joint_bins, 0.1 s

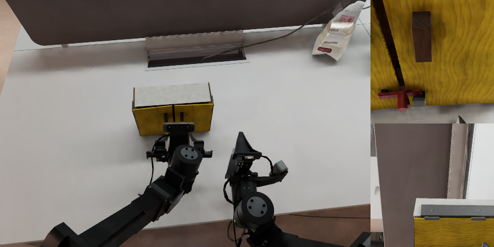R joints 33 108 37 71 37 90, 431 -145 146, 100 -7 -2, -2 1 -100, 87. L joints -38 127 82 17 -34 -14, 502 0 74, 90 -6 -43, -7 -100 -2, 58. Camera 155 7 756, 50 -3 -87, -8 -100 0

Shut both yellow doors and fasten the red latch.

128 128 128 128 128 128 255 130 115 111 133 136 132 169
